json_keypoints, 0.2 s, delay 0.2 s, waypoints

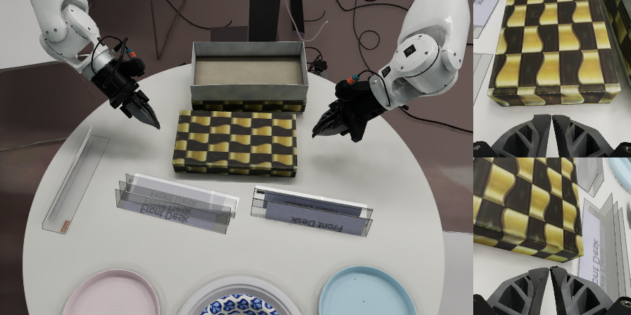R 458 -267 77, 48 62 -63, 82 -5 57, 0. L 487 94 80, 3 -64 -77, -99 6 -9, 0. Camera 964 -94 803, -50 1 -87, 2 100 0
{"right": {"points": [400.8, -341.3, 151.9, 449.7, -266.9, 70.9, 466.1, -267.9, 82.3]}, "left": {"points": [482.6, 170.3, 172.1, 476.6, 94.2, 79.0, 496.5, 92.9, 80.9]}}

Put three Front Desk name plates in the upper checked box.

{"right": {"points": [405.2, -341.7, 154.6, 453.3, -267.3, 73.0, 469.8, -268.2, 84.4]}, "left": {"points": [483.1, 172.1, 171.2, 476.9, 95.4, 78.6, 496.7, 94.2, 80.4]}}
